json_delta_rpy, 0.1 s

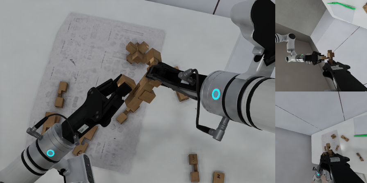R 352 -1 400, 27 57 -77, -2 -80 -60, 19. L 334 58 360, 72 -58 39, 67 43 -60, 19. Camera 157 -17 949, 28 7 -96, 26 -97 0

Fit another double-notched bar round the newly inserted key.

{"right": {"position": {"x": -2.4, "y": 1.1, "z": -1.7}, "grip": 0.00}, "left": {"grip": 0.00}}
